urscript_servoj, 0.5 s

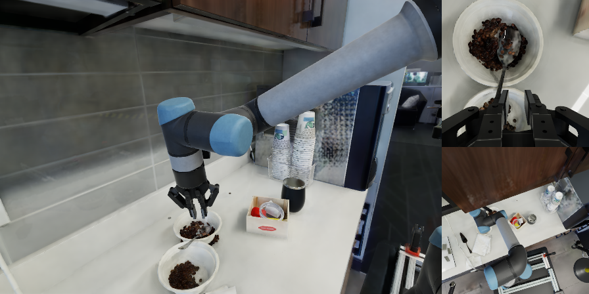R joints -169 -80 109 -121 -100 59, 497 183 155, 6 -18 -98, -75 -65 7, 19. Camera 106 484 498, 67 -67 -32, -72 -69 -4
servoj([-2.9565, -1.3988, 1.9059, -2.1081, -1.7535, 1.0325])
rq_move(199)

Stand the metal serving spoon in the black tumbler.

servoj([-2.8478, -1.2792, 1.8556, -2.1371, -1.8470, 1.3495])
rq_move(172)
